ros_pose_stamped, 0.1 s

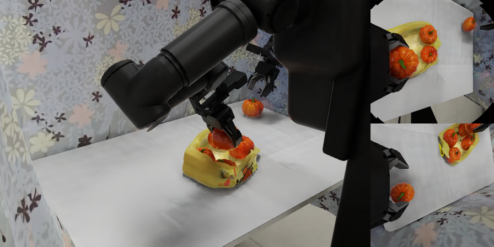R 441 -286 108, 11 45 -88, 97 -25 0, 90. L 205 93 106, 0 -46 -89, -100 0 0, 77. Camera -529 821 592, 73 -57 -39, -61 -79 0
right_pose: {position: {x: 0.4410, y: -0.2865, z: 0.1079}, orientation: {x: -0.766, y: -0.596, z: -0.189, w: 0.148}}
right_gripper: {position: 0.0896}
left_pose: {position: {x: 0.2050, y: 0.0928, z: 0.1061}, orientation: {x: 0.687, y: -0.686, z: 0.168, w: 0.167}}
left_gripper: {position: 0.0773}

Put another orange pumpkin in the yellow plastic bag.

right_pose: {position: {x: 0.4638, y: -0.3184, z: 0.1102}, orientation: {x: -0.793, y: -0.560, z: -0.196, w: 0.138}}
right_gripper: {position: 0.0913}
left_pose: {position: {x: 0.1874, y: 0.0617, z: 0.1082}, orientation: {x: 0.660, y: -0.710, z: 0.167, w: 0.178}}
left_gripper: {position: 0.0710}
